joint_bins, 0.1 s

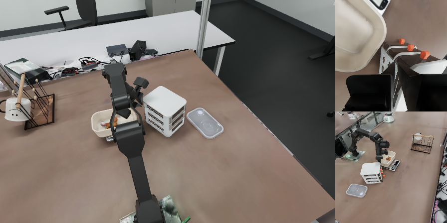R joints -5 128 120 -73 24 -41, 464 -111 137, 12 -42 -90, 53 -74 42, 5. Camera -120 -1 736, 62 -26 -74, -39 -92 0

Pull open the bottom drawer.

129 129 130 129 128 126 14
